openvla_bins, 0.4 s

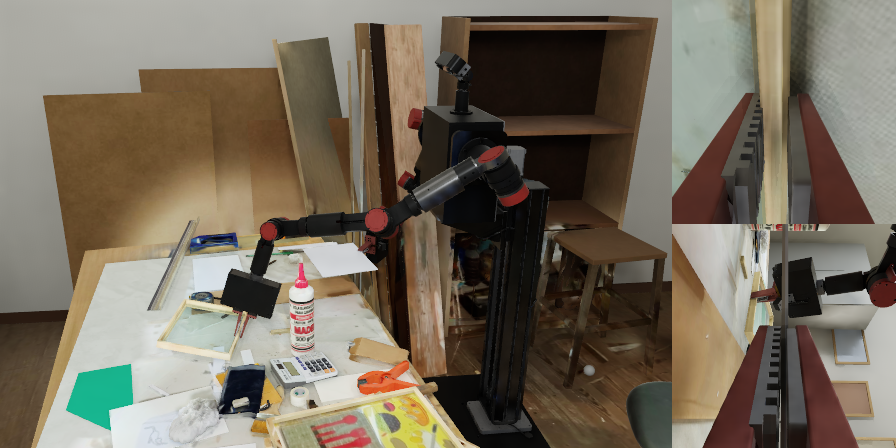R 84 87 1971, -50 30 -81, 0 -94 -35, 2. L -259 289 1631, -30 92 23, 95 30 4, 7. Camera 849, 0 -94 -34

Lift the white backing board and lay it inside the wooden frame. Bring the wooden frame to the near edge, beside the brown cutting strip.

128 128 128 128 128 128 0 129 118 125 128 128 128 0
